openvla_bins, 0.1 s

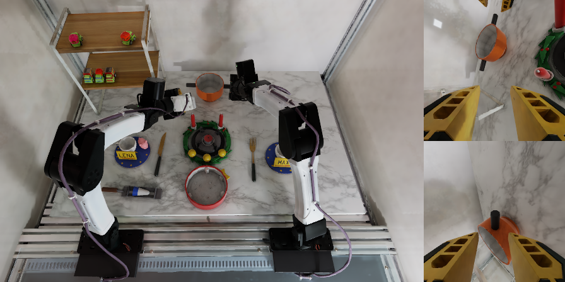R 87 -230 1003, -24 -26 93, -4 96 26, 43. L -118 -153 907, 42 -31 85, 22 95 24, 43. Camera 850, 1 -50 -86

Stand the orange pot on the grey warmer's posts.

128 128 128 128 128 128 119 128 124 131 129 125 130 121
